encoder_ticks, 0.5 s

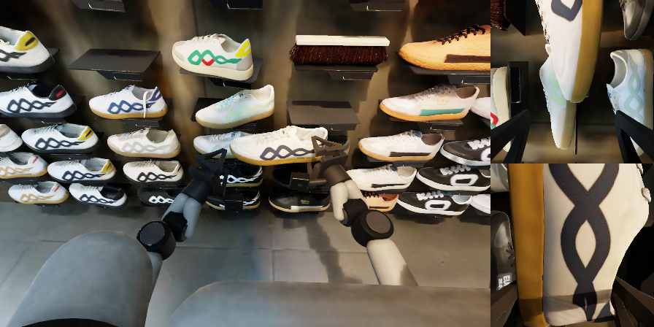R joints 25 19 -6 -124 -82 -12 -5, 544 -104 172, 94 35 -1, 1 0 100, 67. L joints 32 30 3 -130 -72 -21 1, 489 132 168, 88 -47 1, 1 -1 -100, 73. Torso joints 436. Base. Camera 65 63 622, 68 2 -73, 3 -100 0
2332,2259,1980,633,1110,1915,1995,67,2409,2385,2086,574,1230,1807,2056,73,436,0,0,2048

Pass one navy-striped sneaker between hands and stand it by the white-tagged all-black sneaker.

2342,2238,1995,630,1100,1892,1988,52,2409,2385,2086,574,1230,1807,2056,74,436,0,0,2048
